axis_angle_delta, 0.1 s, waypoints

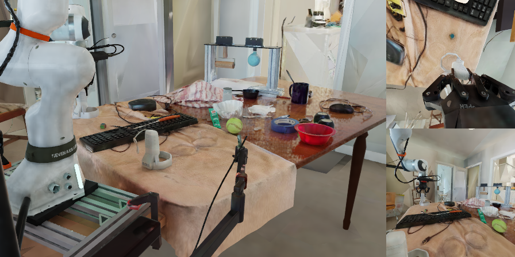R 445 351 135, -2 2 -100, -98 19 3, 37. Camera -578 -729 492, 83 45 -34, 48 -88 0

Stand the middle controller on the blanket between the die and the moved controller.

position: 0.4 0.0 -2.4; rotation: -0.51 -0.54 -0.66 2.2; gripper: 0.0
